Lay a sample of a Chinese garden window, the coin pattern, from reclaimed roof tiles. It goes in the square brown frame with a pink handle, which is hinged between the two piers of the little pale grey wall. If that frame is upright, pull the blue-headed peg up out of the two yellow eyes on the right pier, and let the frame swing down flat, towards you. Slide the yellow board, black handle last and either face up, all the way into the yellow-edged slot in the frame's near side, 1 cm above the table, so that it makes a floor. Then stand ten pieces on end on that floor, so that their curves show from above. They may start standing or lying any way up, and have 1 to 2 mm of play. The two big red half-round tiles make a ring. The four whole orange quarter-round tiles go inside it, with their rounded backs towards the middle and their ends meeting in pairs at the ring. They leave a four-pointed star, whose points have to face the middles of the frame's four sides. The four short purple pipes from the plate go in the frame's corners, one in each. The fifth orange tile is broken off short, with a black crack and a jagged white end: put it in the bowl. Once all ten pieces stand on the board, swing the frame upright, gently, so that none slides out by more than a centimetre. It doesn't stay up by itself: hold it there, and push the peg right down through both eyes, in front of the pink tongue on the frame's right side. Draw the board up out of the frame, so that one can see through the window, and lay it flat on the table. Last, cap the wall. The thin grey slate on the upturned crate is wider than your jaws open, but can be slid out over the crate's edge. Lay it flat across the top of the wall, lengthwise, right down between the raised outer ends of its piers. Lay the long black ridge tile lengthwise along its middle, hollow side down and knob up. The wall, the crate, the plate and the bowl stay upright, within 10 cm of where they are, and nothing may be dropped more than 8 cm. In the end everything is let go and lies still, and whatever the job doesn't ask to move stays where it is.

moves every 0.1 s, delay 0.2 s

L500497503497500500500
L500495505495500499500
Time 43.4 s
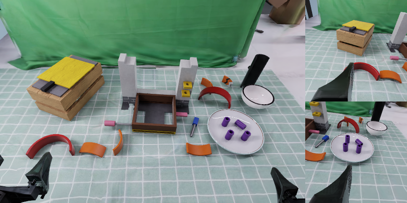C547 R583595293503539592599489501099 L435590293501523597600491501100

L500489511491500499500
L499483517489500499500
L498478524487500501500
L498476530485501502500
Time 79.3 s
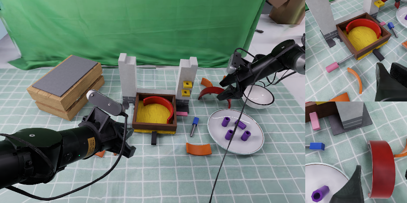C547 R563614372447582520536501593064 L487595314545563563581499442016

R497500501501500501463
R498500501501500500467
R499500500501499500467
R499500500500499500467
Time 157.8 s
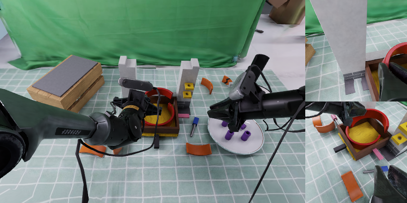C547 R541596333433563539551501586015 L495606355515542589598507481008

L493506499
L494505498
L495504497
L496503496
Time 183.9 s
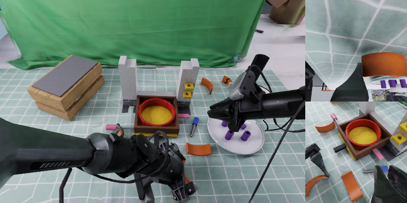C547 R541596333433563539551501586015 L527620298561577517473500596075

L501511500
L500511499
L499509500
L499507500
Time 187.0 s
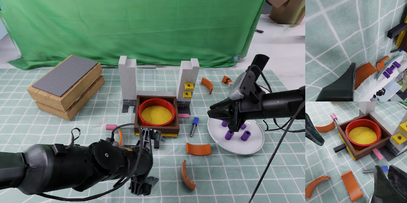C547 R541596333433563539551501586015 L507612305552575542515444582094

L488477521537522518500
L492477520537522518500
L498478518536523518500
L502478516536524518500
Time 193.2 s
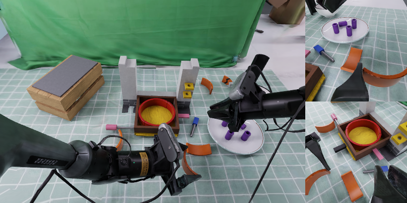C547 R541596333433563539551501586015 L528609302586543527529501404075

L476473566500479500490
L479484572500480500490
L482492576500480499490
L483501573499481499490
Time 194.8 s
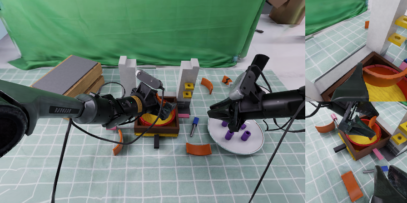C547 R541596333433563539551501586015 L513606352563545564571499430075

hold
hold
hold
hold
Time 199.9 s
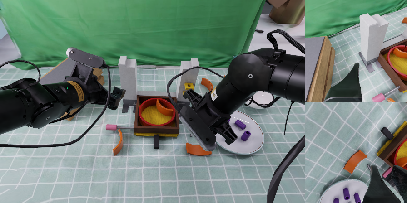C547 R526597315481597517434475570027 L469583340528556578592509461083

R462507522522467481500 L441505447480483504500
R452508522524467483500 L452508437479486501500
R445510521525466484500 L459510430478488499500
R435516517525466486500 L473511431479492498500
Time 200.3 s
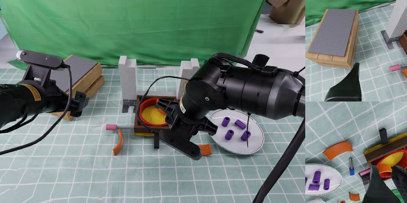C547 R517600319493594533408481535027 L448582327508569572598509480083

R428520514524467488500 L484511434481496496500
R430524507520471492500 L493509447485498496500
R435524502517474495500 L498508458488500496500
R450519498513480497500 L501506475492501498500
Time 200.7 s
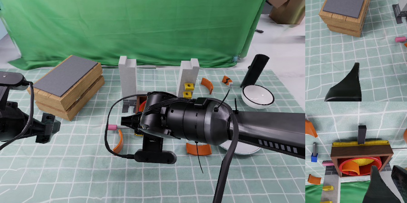C547 R497606324491584553400493495027 L439583306503581559599504490083

R461514497509485499500 L502505486494501499500
R476507499505491500500 L503504492496502499500
R486503500503495501500 L502503494497501499500
R492500501502498501500 L503502495497502499500
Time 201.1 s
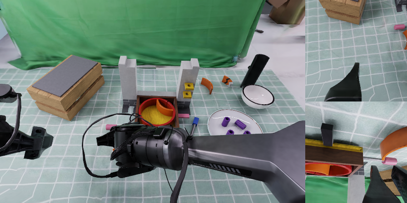C547 R483613323483578560403499474027 L438584299504584554600501490083

R494500501 L503502495497501499500
R495501501 L502502496
R495501501 L501501498
R496500500
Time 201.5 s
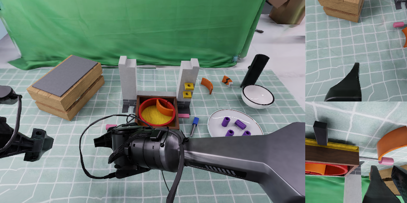C547 R481614323481577561404499472027 L438584298505585552599500489083

R497500500
R498500500
hold
hold
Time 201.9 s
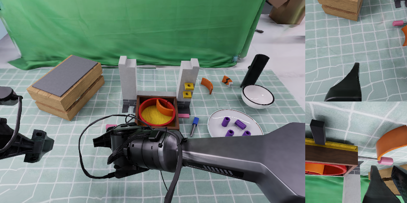C547 R480614323480576562404499471027 L439585298506586551599499489083

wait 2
R498507504
R496513507
R495515508499501500500
R497513508
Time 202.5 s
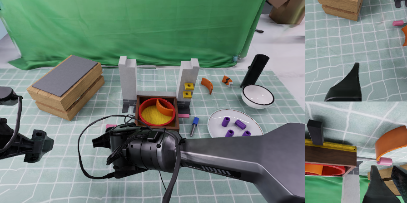C547 R479615323480576562405499470027 L439585298506586551599499489083

R499510509
R500509509
R501506508
R501505508
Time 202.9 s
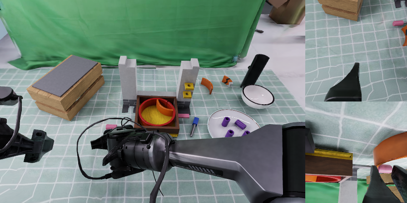C547 R477619325480577561405499470027 L439585298506586551599499489083

R501505508
R501506509
R501506508
R502504507
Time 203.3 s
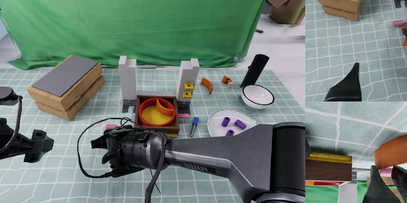C547 R477621326480577561405498470027 L439585298506586551599499489083

R503501505
R503500504
R503499504
R503499504500501500473
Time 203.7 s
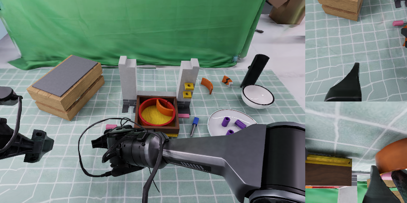C547 R477623327480577561405498470027 L439585298506586551599499489083

R502500503500501500473
R501500501500501500488
R501500500500500500494
R500500500500500500494
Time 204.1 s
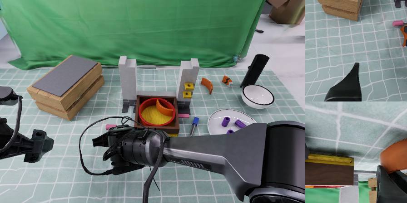C547 R477623328480577561404498471007 L439585298506586551599499489083

R500500500500500500494
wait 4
R500488500
R500476500
R502462502500501500494
R505452505500503500494
R517449521501509500494
R529450535501515499494
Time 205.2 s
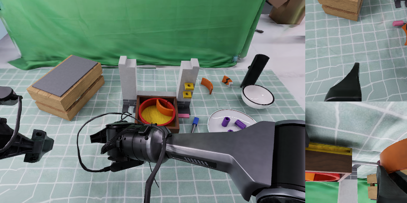C547 R476616329480576561404498471007 L439585298506586551599499489083

R544458546500522499494
R554466551498526499494
R556487547497526499494
R555507542497524498494
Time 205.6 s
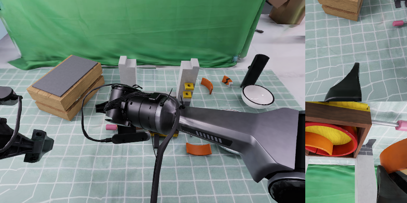C547 R484601341490575566401497488007 L439585298506586551599499489083

R543522529497519498494
R531526520498515499494
R517523510499508500494
R508522505499504500494
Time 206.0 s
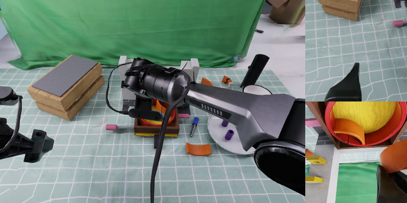C547 R501602355508576564401499514007 L439585298506586551599499489083

R503515501
R501510500
R501505499
R501502500
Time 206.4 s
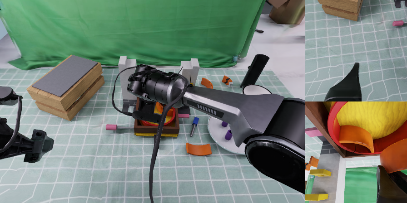C547 R504608357511577563402499519007 L439585298506586551599499489083

R501502500
R501502500
R501502500
R501502500
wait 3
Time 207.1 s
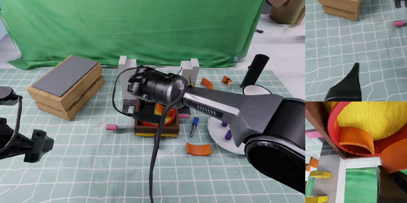C547 R504608357512577563402499519007 L439585298506586551599499489083

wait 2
R500502499500502499494
R500505499499505498494
R500507499499505498494
R500506498499504498494
R499503498
R499502498500503499494
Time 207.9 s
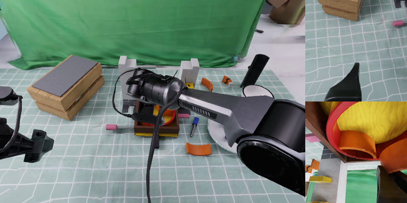C547 R505611358515577562403501522007 L439585298506586551599499489083

R498502499500504500494
R499502501500509500494
R499503502500514500494
R500502501500515500494
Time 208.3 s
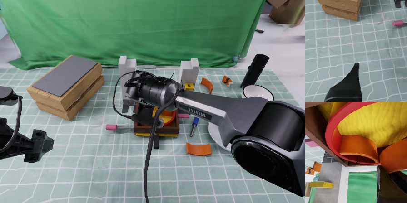C547 R505613358517577561403502525007 L439585298506586551599499489083

R499502501500513501494
R501503500500509501494
R502503499500505501494
R501502499
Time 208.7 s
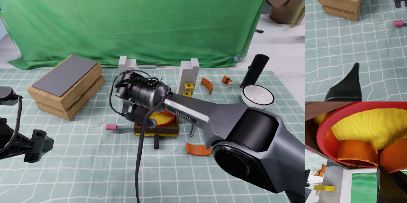C547 R505614359526577558407503538007 L439585298506586551599499489083

hold
hold
hold
R501499499500501500514
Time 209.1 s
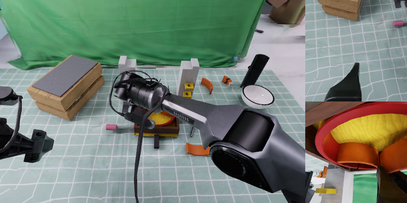C547 R505615358528577558409502541007 L439585298506586551599499489083

R500499499500501500508
R500499500
hold
hold
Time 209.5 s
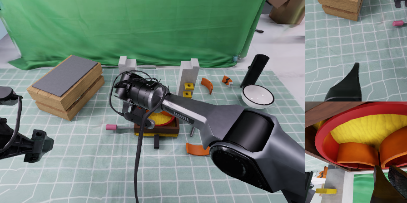C547 R505615358528577558409502542015 L439585298506586551599499489083

hold
hold
R498489495
R496479490500499500500
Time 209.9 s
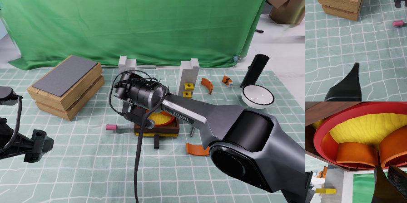C547 R505615359528577558409501542014 L439585298506586551599499489083

R500474484501498499514
R504470481503496499514
R512472476504494499529
R518475475505493499522
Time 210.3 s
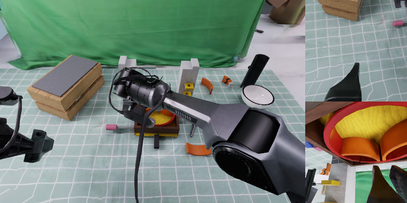C547 R506611356529576558409502542024 L439585298506586551599499489083

R521480473506492500532
R522483471506491500523
R514489480505493501511
R513495478504492502522
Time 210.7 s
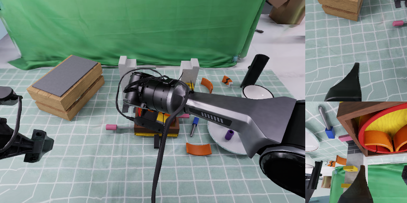C547 R512604349528574561408504538061 L439585298506586551599499489083

R516500474503491502521
R514501477503492501510
R514505476502492501505
R514510473501491502505
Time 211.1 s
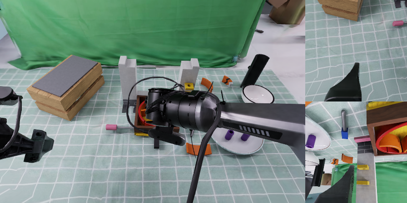C547 R520603340523571566405503530092 L439585298506586551599499489083

R514512472500490502500
R514515470499490502500
R514517469499490503500
R515520467498490503500
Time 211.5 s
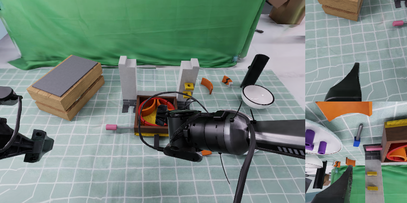C547 R527606332518571568403503522097 L439585298506586551599499489083

R509514477498492502500
R507513479498493502500
R507512480497493502500
R508513478497494502500
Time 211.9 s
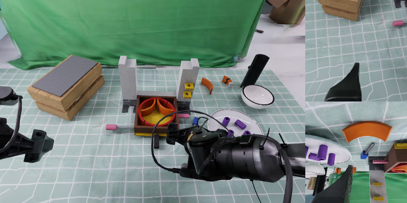C547 R533612323511573567401502514097 L439585298506586551599499489083

R507512481497494502500
R505509484498495502500
R502506488498496502500
R501505490499497502500
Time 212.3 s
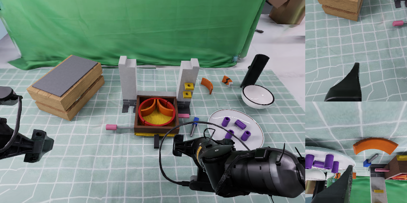C547 R536616318508575566400502510097 L439585298506586551599499489083

R501504490499497501500
R502505490498497501500
R503505490498497501500
R503505490498497501500
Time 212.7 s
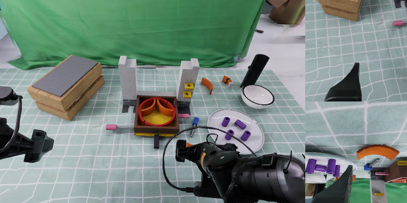C547 R537617315506576565400501508097 L439585298506586551599499489083

R503505490498497501500
R501503492
R499502494
R499501496
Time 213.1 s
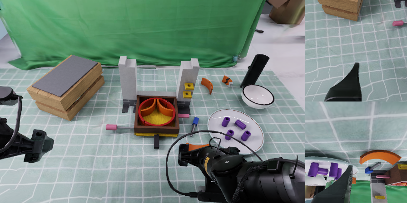C547 R539619312505577563400501506097 L439585298506586551599499489083

R499500496
R499500496
R499500496
R499501497
hold
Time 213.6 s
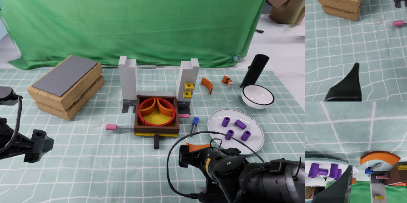C547 R539619312504577563400500505097 L439585298506586551599499489083

hold
hold
hold
hold
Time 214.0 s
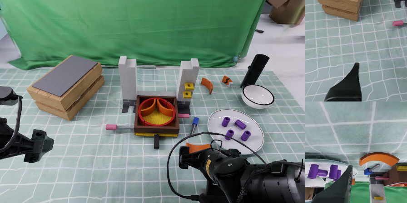C547 R538619311503578563400500504097 L439585298506586551599499489083

R500505506499499501500
R500508511498499501500
R500509511
R501511510498500500500
R499510510
R499509510
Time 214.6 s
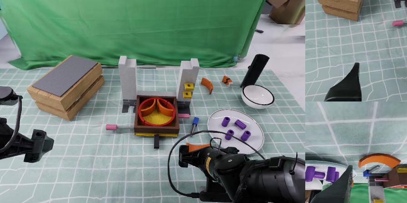C547 R538621313501579562400499502097 L439585298506586551599499489083

R499506508
R499506508
R500507508
R500508509
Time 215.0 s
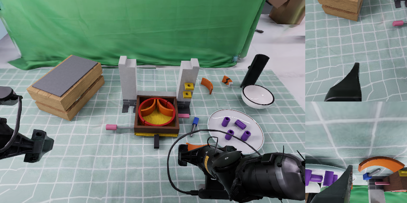C547 R538623315500579561400499501097 L439585298506586551599499489083

R500507508
R500505506
R500503505
R500502504
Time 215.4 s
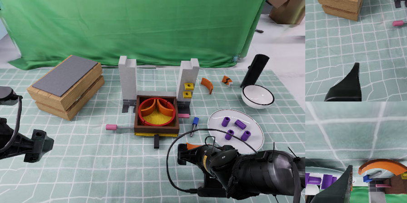C547 R538625316500579561400499501097 L439585298506586551599499489083

R500502503
R500502503499501501460
R500502503499501501460
R500501502500500500460
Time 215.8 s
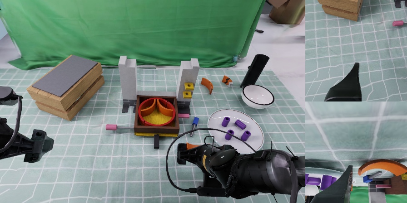C547 R538625317500579561400499502089 L439585298506586551599499489083

R500501501500500500460
R500501500500500500460
R501501499500500500460
hold
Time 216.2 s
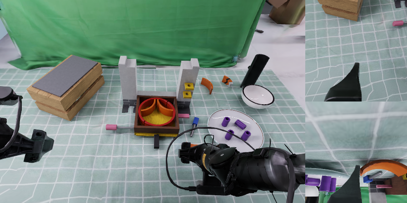C547 R538626317500579561400498502075 L439585298506586551599499489083

hold
hold
hold
R500492499
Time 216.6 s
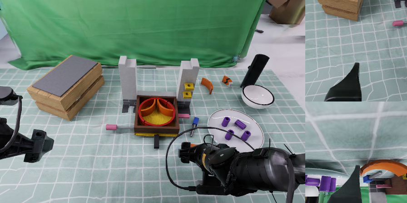C547 R538626318500579561400498502075 L439585298506586551599499489083

R500484500
R502475497499507506490
R502467496498514513490
R504469493497522520490
R505474491495527524490
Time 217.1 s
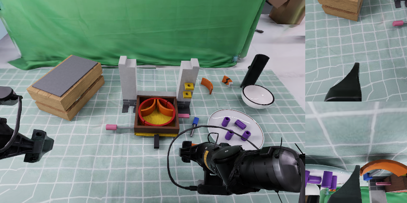C547 R538622316499580560400495505075 L439585298506586551599499489083

R504478489494530527490
R502479488494531530490
R498479488494531531490
R495479488493531532490
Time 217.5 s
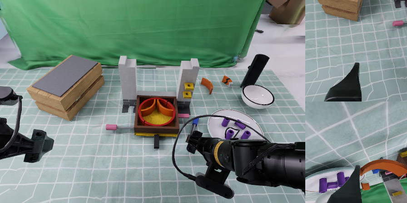C547 R539615313495583555410473533075 L439585298506586551599499489083

R491481491493530532490
R488481494493529533490
R483481501494529534490
R479480506494529534490
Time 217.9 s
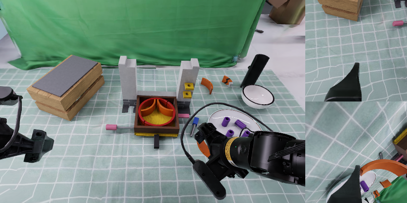C547 R538610310488585552435454560075 L439585298506586551599499489083

R476480514495529535490
R473479520495529535490
R471481527495529535490
R470484531494529535490
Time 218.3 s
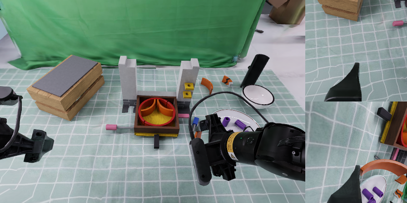C547 R533606311477583551475445579075 L439585298506586551599499489083

R469488535494529535490
R469491539493529535490
R469493541492528535490
R470494542493526535490
